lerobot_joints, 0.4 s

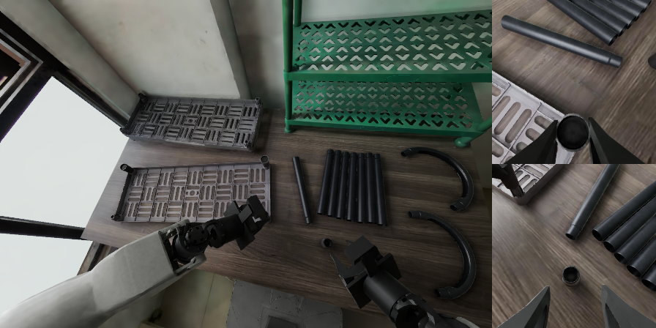R joints -2 -58 55 117 -42 -24 -12, 363 -115 94, 50 50 -71, 71 -71 0, 45. L joints 0 46 -46 -109 29 28 3, 412 81 75, 47 -55 -69, -76 -65 0, 27. Camera 333 -2 623, 37 27 -89, 21 -96 -20
{"right_j1.pos": -2.3, "right_j2.pos": -57.9, "right_j3.pos": 55.0, "right_j4.pos": 117.4, "right_j5.pos": -41.9, "right_j6.pos": -23.7, "right_j7.pos": -11.6, "right_grip.pos": 50, "left_j1.pos": -0.1, "left_j2.pos": 46.0, "left_j3.pos": -45.5, "left_j4.pos": -109.1, "left_j5.pos": 28.5, "left_j6.pos": 28.4, "left_j7.pos": 3.3, "left_grip.pos": 30}

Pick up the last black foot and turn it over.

{"right_j1.pos": -2.3, "right_j2.pos": -57.9, "right_j3.pos": 55.0, "right_j4.pos": 117.4, "right_j5.pos": -41.9, "right_j6.pos": -23.7, "right_j7.pos": -11.6, "right_grip.pos": 51, "left_j1.pos": -0.1, "left_j2.pos": 45.7, "left_j3.pos": -45.7, "left_j4.pos": -108.4, "left_j5.pos": 28.3, "left_j6.pos": 27.7, "left_j7.pos": 3.5, "left_grip.pos": 0}
